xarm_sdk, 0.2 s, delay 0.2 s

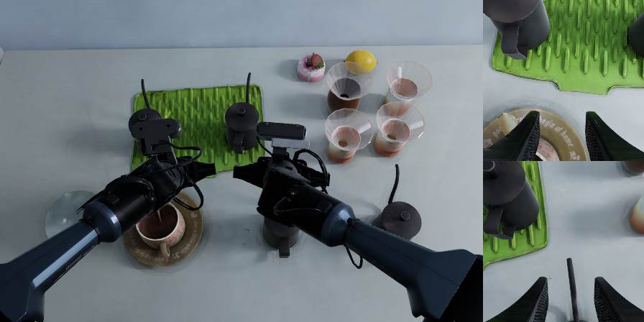R 340 -21 148, 58 -3 -82, -7 -100 -1, 35. L 333 183 141, 50 10 -86, 18 -98 -2, 36. Camera -1 6 862, 44 6 -90, 5 -100 -4
right.set_servo_cartesian([340.0, -21.5, 147.8, -179.3, -35.4, -4.2])
right.set_gripper_position(297)
left.set_servo_cartesian([332.6, 183.4, 141.1, -179.0, -31.0, 9.6])
left.set_gripper_position(310)

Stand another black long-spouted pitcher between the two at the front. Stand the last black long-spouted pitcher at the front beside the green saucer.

right.set_servo_cartesian([374.0, 33.0, 144.1, -180.0, -40.3, -5.1])
right.set_gripper_position(305)
left.set_servo_cartesian([370.1, 237.2, 144.0, -179.4, -33.1, 11.0])
left.set_gripper_position(307)
